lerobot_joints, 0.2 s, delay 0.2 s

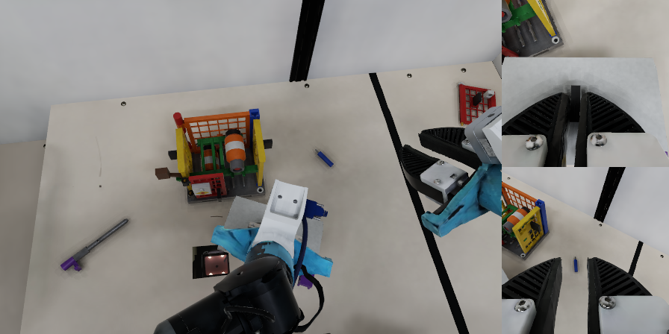R joints -26 56 -59 44 62 -67, 297 -263 292, 75 31 -58, 47 -87 15, 22. L joints -68 104 -83 25 56 -53, 251 -75 126, 46 -17 -87, -41 -91 -4, 8. Camera 119 -21 686, 41 -5 -91, -13 -99 0
{"right_j1.pos": -26.3, "right_j2.pos": 56.4, "right_j3.pos": -58.9, "right_j4.pos": 43.8, "right_j5.pos": 61.7, "right_j6.pos": -67.2, "right_grip.pos": 22, "left_j1.pos": -67.6, "left_j2.pos": 103.9, "left_j3.pos": -82.8, "left_j4.pos": 25.0, "left_j5.pos": 55.7, "left_j6.pos": -52.9, "left_grip.pos": 8}

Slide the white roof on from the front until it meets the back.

{"right_j1.pos": -26.3, "right_j2.pos": 56.4, "right_j3.pos": -58.9, "right_j4.pos": 43.8, "right_j5.pos": 61.7, "right_j6.pos": -67.2, "right_grip.pos": 21, "left_j1.pos": -66.3, "left_j2.pos": 98.8, "left_j3.pos": -78.3, "left_j4.pos": 36.5, "left_j5.pos": 59.8, "left_j6.pos": -72.4, "left_grip.pos": 0}
